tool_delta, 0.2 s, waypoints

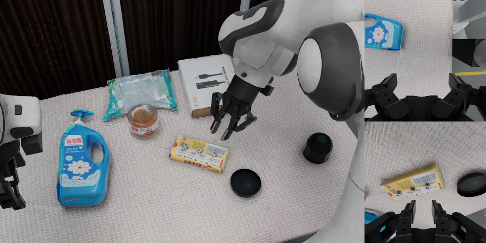R 102 850 646, -42 80 -43, 74 2 -68, 28. L -300 653 374, 2 100 -3, 25 -3 -97, 85. Camera 949, 0 78 62, 100 0 0

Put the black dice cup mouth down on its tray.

R484507487498499504501
